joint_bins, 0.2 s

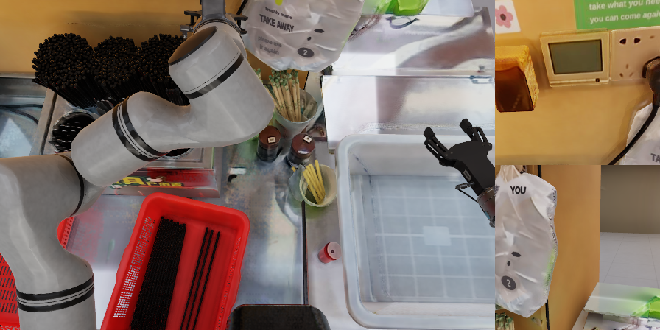R joints 1 108 -42 -122 -110 -76 150, 424 -338 338, 93 22 -29, 23 -97 1, 66. L joints -107 -71 118 64 123 98 -235, 544 86 503, 76 9 -64, 0 -99 -13, 6. Camera 122 37 975, 35 0 -94, 0 -100 0

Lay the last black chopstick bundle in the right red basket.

128 128 128 128 128 128 128 255 133 138 104 117 104 141 158 0
